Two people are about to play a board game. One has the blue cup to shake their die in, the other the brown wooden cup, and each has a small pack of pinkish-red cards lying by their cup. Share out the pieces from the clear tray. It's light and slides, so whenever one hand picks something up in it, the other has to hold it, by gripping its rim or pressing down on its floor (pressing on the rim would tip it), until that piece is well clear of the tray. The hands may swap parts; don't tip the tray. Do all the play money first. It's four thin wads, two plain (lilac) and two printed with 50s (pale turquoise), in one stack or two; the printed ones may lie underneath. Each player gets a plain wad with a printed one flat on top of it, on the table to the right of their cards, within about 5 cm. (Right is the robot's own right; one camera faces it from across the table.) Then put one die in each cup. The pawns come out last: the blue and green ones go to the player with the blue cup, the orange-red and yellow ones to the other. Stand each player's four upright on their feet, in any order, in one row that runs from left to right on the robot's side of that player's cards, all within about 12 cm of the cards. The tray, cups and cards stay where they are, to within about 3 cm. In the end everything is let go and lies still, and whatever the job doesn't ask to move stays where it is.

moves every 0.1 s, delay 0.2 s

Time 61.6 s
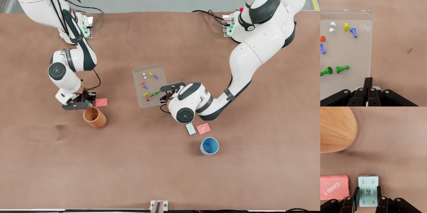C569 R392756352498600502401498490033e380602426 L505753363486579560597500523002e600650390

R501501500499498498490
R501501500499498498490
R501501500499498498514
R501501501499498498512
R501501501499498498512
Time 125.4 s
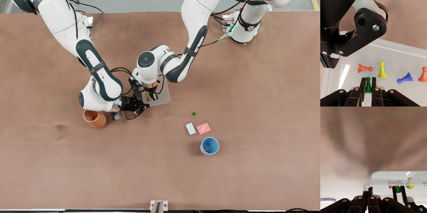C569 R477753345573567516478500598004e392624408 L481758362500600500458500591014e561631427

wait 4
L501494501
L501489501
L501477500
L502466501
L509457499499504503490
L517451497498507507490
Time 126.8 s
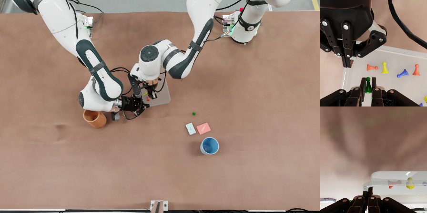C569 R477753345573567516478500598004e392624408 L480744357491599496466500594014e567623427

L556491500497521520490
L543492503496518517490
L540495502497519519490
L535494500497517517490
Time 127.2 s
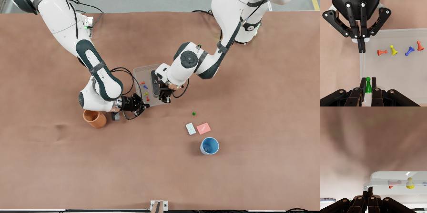C569 R477753345573567516478500598004e392624408 L495741352464593499491497600014e586613421

L541496496498520519490
L536496495498517516490
L542498492501522522490
L548501490504526527490
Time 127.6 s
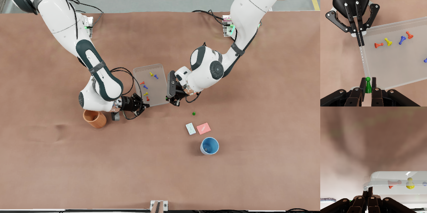C569 R477753345573567516478500598004e392624408 L505739349447584506509498600014e601613413

L553502485507526533490
L556502477510522536490
L552503473511514538490
L548505473512508538490
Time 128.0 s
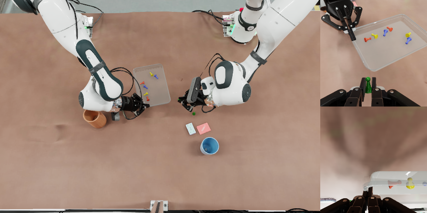C569 R477753345573567516478500598004e392624408 L523739346431566528535497594014e620620404

L540514477511504534490
L535520480511502531490
L524528486508502523490e530577478
L515532491505502516490
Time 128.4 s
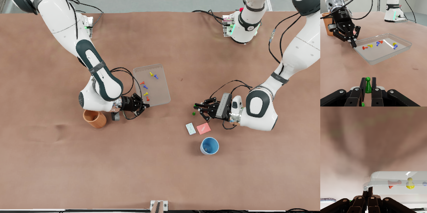C569 R477753345573567516478500598004e392624408 L540740338414533538540498592014e638638394

L504532497502503508490
L498529502499503504490
L496524505498504501490
L496520507498504499490
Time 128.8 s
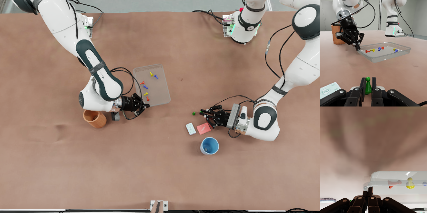C569 R477753345573567516478500598004e392624408 L545748334410519539539498592014e644654390

L497516508498504499490
L499514509498504499490
L500511510498504499490
L500509510498504498490
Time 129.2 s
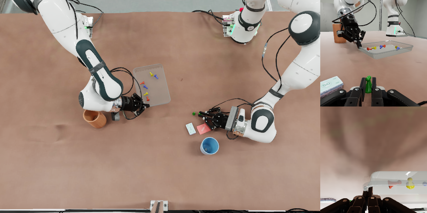C569 R477753345573567516478500598004e392624408 L544752333409517538539498592014e643659389

L500508511497504498490
L500508511497504498490
L499508511497504498490
L499508511498504498490
L499508511498504498490
L499508511498504498490
L500508511498504498490
L500508511498504498490
L499506509498504499490
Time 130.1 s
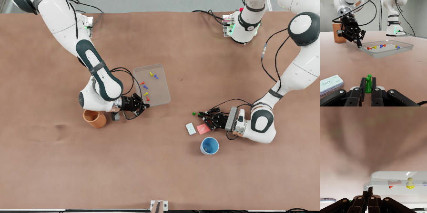C569 R477753345573567516478500598004e392624408 L544753333409517539539499592014e643660389

L500505508498503499490
L500504507498503499490
L500504507498503499490
L500504507499503499490
L500504507
L500505507
L500505507
L500505507
L500505507
L500504507
L500504507
L500504506
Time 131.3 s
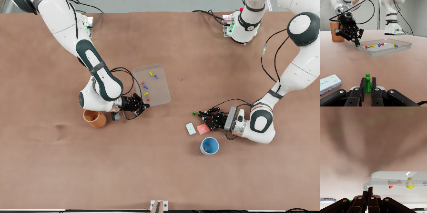C569 R477753345573567516478500598004e392624408 L544753334410518540541499591014e643660388

L500503505
L500503505
L500503504
L500503504499501500515
L500502504499501500515
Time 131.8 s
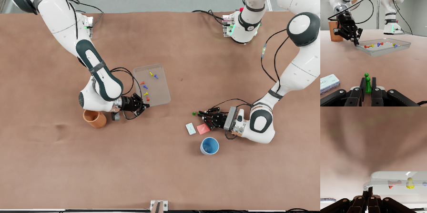C569 R477753345573567516478500598004e392624408 L544754335411519541541499591014e642660388

L500502503499501500515
L500502503499501500507
L500502503
L500502503
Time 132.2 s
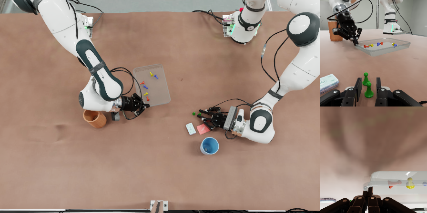C569 R477753345573567516478500598004e392624408 L544754335411519541541499591029e642660388

L500501503
L500501503
L500501503
L500501503
L500501503
L500495502
L500489502
L500478502
L500467502
L496459506497499493500
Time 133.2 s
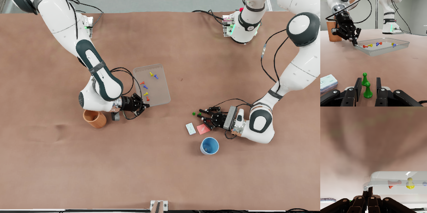C569 R477753345573567516478500598004e392624408 L544754336411519542542500591030e642659389

L493455511495499487500
L486463521490498474500
L481472529486497464500
L477484539482497454500
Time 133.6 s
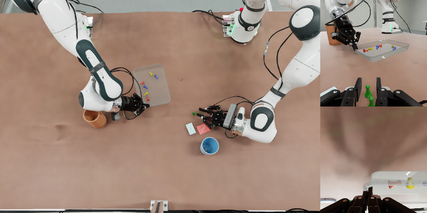C569 R477753345573567516478500598004e392624408 L541746335412525542544503590030e640651390

L477492545479497449500
L480496546478497446500
L484496543477495446500
L490496534480488450500
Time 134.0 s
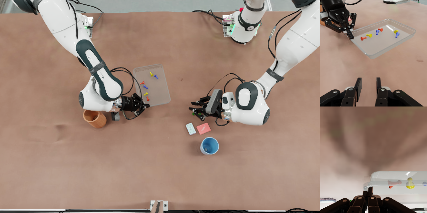C569 R477753345573567516478500598004e392624408 L529742345434568532544501590030e624623402

L496493522484485463500
L498493516486481470500
L503495509489481476500
L501497509493472479495
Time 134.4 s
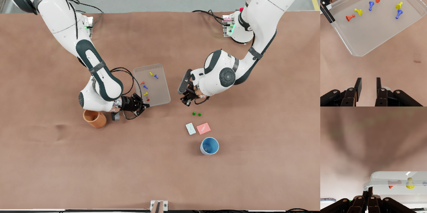C569 R477753345573567516478500598004e392624408 L522742354468593516538498592030e605609416

L497495509495470484495
L491494513496464484500
L492492512497467486500
L485491516499455490500
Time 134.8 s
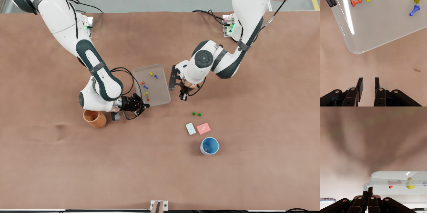C569 R477753345573567516478500598004e392624408 L520743359489599504511498599024e594606424

L478490519500444493500
L475491523500434496500
L472492525500430498500
L469493527500427500500
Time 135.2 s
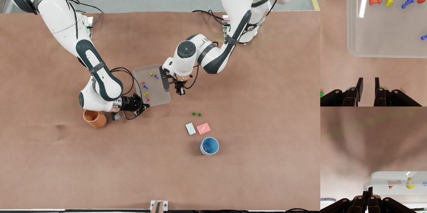C569 R477753345573567516478500598004e392624408 L515742365497600501470498595024e588606428

L468493529501426501500
L467493530502425502500
L466494531503425503500
L465496530503425503500
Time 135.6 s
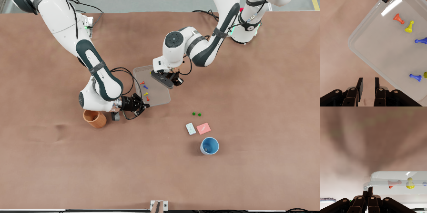C569 R477753345573567516478500598004e392624408 L506742374499600499415500553024e583606434

L465499529503426503500
L468507526503433502500
L470514523503439502500
L477519514502455502500
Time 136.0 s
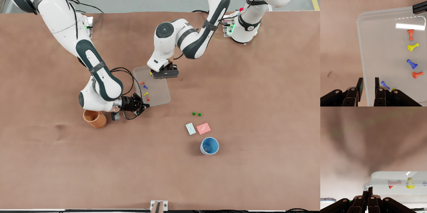C569 R477753345573567516478500598004e392624408 L496741384498600499401498483024e578607439

L483522506501468502500
L488520499501480503500
L492517496501487503500
L493511495501491503500
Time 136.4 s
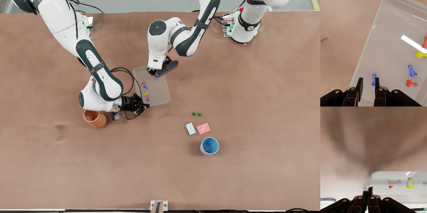C569 R477753345573567516478500598004e392624408 L491746390499600499417499445024e572609442

L493506496500493503500
L492502496500494503500
L493499497500494503500
L493499497500494503500
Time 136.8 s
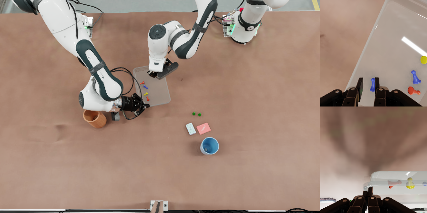C569 R477753345573567516478500598004e392624408 L491751390499600499419499441024e570612441

L493499498500494503500
L494499498500494503500
L494499498501494503500
L494499498501495503500
L494499498501495503500
L494499498500495503500
L494499498500495503500
L494499498501495503500
L494499498501495503500
L494499498501495503500
L495499498501495502500
L495499498501495502500
L495499498501495502500
L495499498501495502500
L495499498501495502500
L495499498500496502500
L496500499500497502500
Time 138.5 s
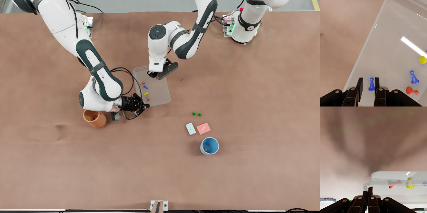C569 R477753345573567516478500598004e392624408 L490750390498600499420498440024e570612441

L497501500
L498501500
hold
hold
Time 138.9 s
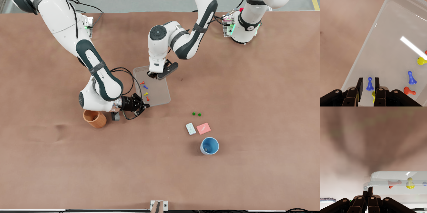C569 R477753345573567516478500598004e392624408 L489750389497600500422498438024e570612441

hold
hold
hold
hold
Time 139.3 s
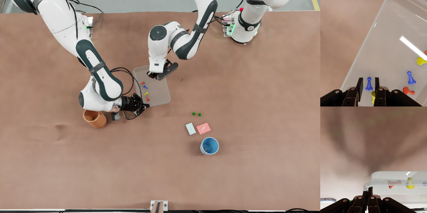C569 R477753345573567516478500598004e392624408 L489750389497600500422497437024e570612441

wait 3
L501504501
L501509501500500498500
L501514501
L501517501500500497500
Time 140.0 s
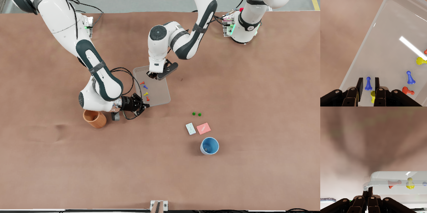C569 R477753345573567516478500598004e392624408 L489751389496600499422497437024e569612441

L499516499
L497514498
L496510497500501499500
L496507497
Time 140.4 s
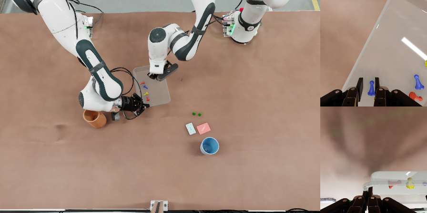C569 R477753345573567516478500598004e392624408 L490755390499600500422499437024e567614441

L496504497
L496502497
L496500497
L497500497
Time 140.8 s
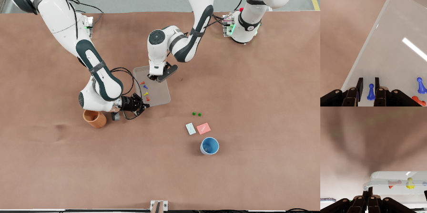C569 R477753345573567516478500598004e392624408 L490758390499600500422499437024e566616440

L497500498
L497500498
L497500498
L497500498
L497500498
L498500498
L499501498
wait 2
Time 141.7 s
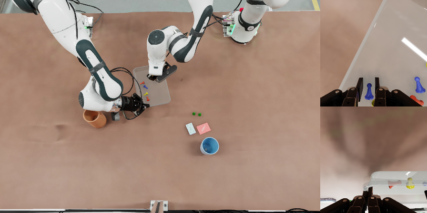C569 R477753345573567516478500598004e392624408 L489758389499600499422499437024e566616440

hold
hold
L501500500501501499475
L501500500501501499475
L501500500501500499477
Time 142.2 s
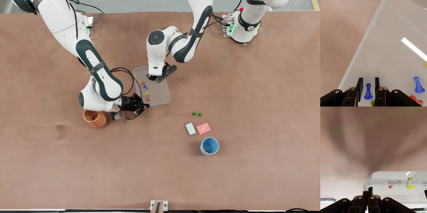C569 R477753345573567516478500598004e392624408 L489758389499600499422499437024e566616440

L501500500501500499492
L502500500501500499492
L502500500501500499492
L502500500
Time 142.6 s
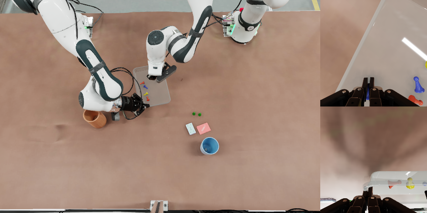C569 R477753345573567516478500598004e392624408 L488758389499600500422499437007e565617440

L502500500
L502500500
L502500500
L502495500
L502489500
L501477500
L501466500500501500492
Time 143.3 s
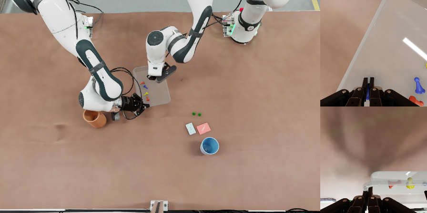C569 R477753345573567516478500598004e392624408 L489757389500600500422500437007e566616440

L506455498500508500492
L511449496499515500492
L521452489499530500492
L531458483499543500492
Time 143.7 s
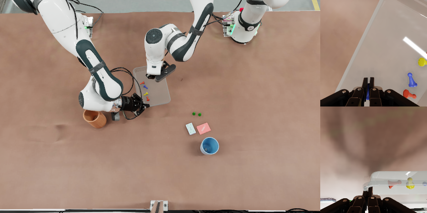C569 R477753345573567516478500598004e392624408 L488749388500600501420501441007e568614440

L540472478499555500492
L545483477499562500492
L546490478499566500492
L544493479499567500492
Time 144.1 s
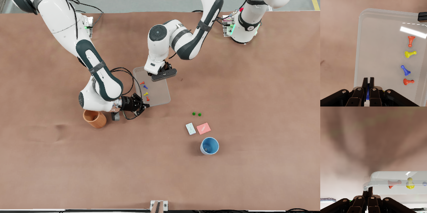C569 R477753345573567516478500598004e392624408 L493741381500600501402500478007e574609439

L542493480498568501492
L540492480498568501492
L539492480498569501492
L539491479497569501492
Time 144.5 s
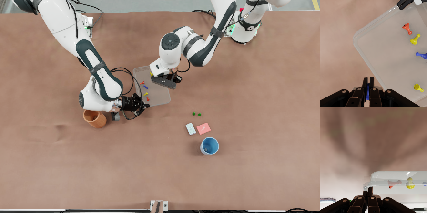C569 R477753345573567516478500598004e392624408 L507741371501600503415499552007e582607433

L538491478497569502492
L538492478497569503492
L535492481497564507492
L527492487497548508492
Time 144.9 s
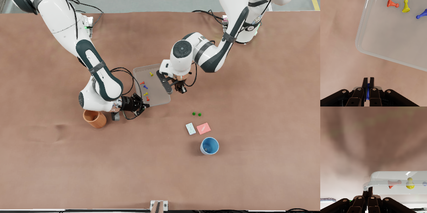C569 R477753345573567516478500598004e392624408 L518740362501600503469497595007e588606429

L525492490497543511492
L518492496498534510492
L517492498502530516492
L515491498503524518492
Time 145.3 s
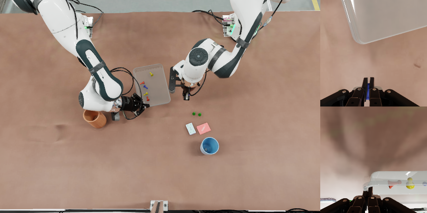C569 R477753345573567516478500598004e392624408 L525740356495600504513497599007e594605425

L519492494506524523492
L518492493505520521492
L522494489510516529492
L523496486516512535492
